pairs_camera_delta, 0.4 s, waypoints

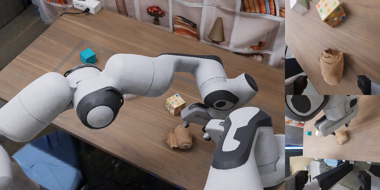R 213 152 915, -51 8 86, 61 74 29, 78. L 199 119 1183, -51 56 65, 86 24 46, 78. Camera 1110, 0 -61 -79

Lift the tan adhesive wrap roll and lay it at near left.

R: position x=+0 y=+0 z=+0 rotation rx=+0.0 ry=+0.1 rz=-0.1 | L: position x=-38 y=+43 z=+48 rotation rx=-0.1 ry=+0.0 rz=-0.3
